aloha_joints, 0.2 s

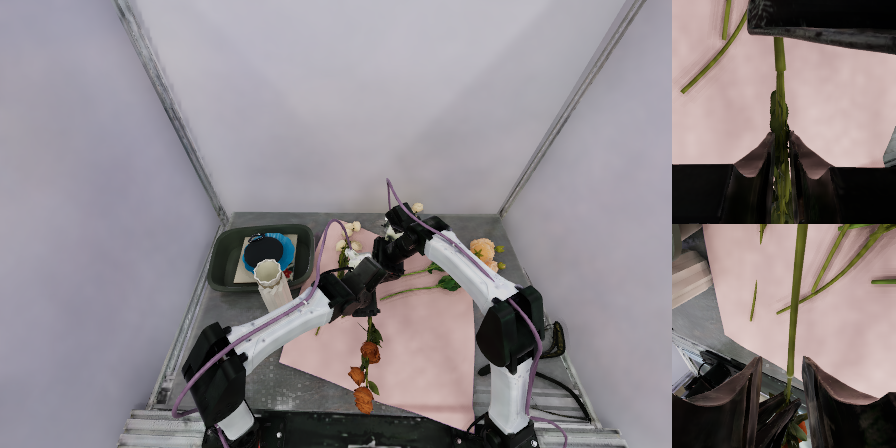R joints 27 119 110 -60 -21 37, 361 -20 157, 11 48 -87, -6 -87 -49, 31. L joints -48 98 79 -39 -7 -46, 273 -10 143, 44 -32 -84, -7 -94 32, 9. Camera -48 55 884, 64 4 -77, 3 -100 -2
[-0.838, 1.714, 1.383, -0.685, -0.129, -0.801, 0.11, 0.474, 2.071, 1.920, -1.054, -0.373, 0.642, 0.38]

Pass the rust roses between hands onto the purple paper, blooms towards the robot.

[-0.841, 1.698, 1.387, -0.684, -0.134, -0.801, 0.00, 0.469, 2.067, 1.932, -1.073, -0.369, 0.631, 0.39]
